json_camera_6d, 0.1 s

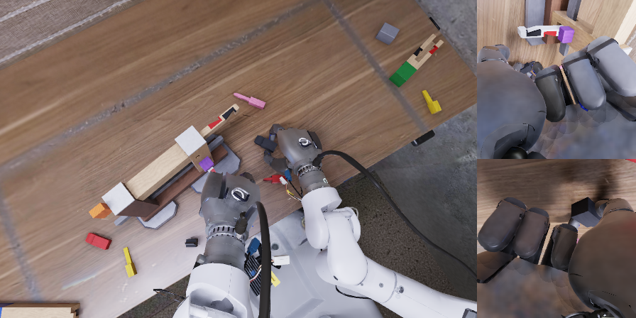R 79 -33 783, -44 -3 90, -35 92 -14, 25, tips -21 -147 234, -18 -175 234, -4 -138 138, 19 -142 130, 32 -145 124. L -2 80 583, -18 18 97, -5 -98 17, 37, tips -50 144 230, -48 188 230, -18 138 131, 4 142 127, 22 145 123. Camera 768, 0 -21 -98
{"right": {"position": [0.079, -0.033, 0.783], "rotation": [0.826, 0.380, 0.418, -0.354, 0.925, -0.140], "gripper": 0.025, "thumb": [-0.021, -0.147, 0.234], "index": [-0.018, -0.175, 0.234], "middle": [-0.004, -0.138, 0.138], "ring": [0.019, -0.142, 0.130], "little": [0.032, -0.145, 0.124]}, "left": {"position": [-0.002, 0.080, 0.583], "rotation": [-0.982, 0.016, -0.188, -0.049, -0.984, 0.173], "gripper": 0.037, "thumb": [-0.050, 0.144, 0.230], "index": [-0.048, 0.188, 0.230], "middle": [-0.018, 0.138, 0.131], "ring": [0.004, 0.142, 0.127], "little": [0.022, 0.145, 0.123]}}

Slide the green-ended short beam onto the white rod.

{"right": {"position": [0.079, -0.033, 0.779], "rotation": [0.826, 0.380, 0.417, -0.355, 0.924, -0.140], "gripper": 0.045, "thumb": [-0.025, -0.138, 0.238], "index": [-0.021, -0.184, 0.237], "middle": [-0.004, -0.138, 0.138], "ring": [0.019, -0.142, 0.130], "little": [0.032, -0.145, 0.124]}, "left": {"position": [-0.002, 0.080, 0.583], "rotation": [-0.982, 0.016, -0.188, -0.049, -0.984, 0.172], "gripper": 0.040, "thumb": [-0.050, 0.144, 0.230], "index": [-0.048, 0.188, 0.230], "middle": [-0.018, 0.138, 0.131], "ring": [0.004, 0.142, 0.127], "little": [0.022, 0.145, 0.123]}}
